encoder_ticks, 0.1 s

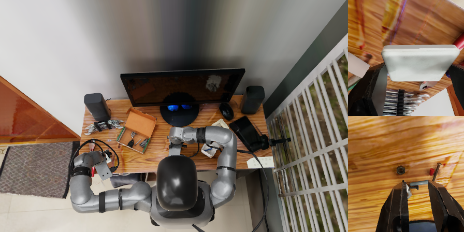R joints -94 -30 88 -3 -2 3 71, 237 6 48, -1 1 -100, 21 98 1, 22. L joints -76 115 -88 -4 46 -50 -24, 193 343 61, 21 9 -97, -42 91 -1, 64. Camera -45 11 1092, 39 0 -92, -4 -100 -2
975,1709,3051,2015,2024,2083,2853,22,1188,3353,1051,2002,2574,1479,1770,64

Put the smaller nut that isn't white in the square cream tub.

985,1667,3066,1981,2006,2054,2848,23,1188,3353,1051,2002,2574,1479,1770,23
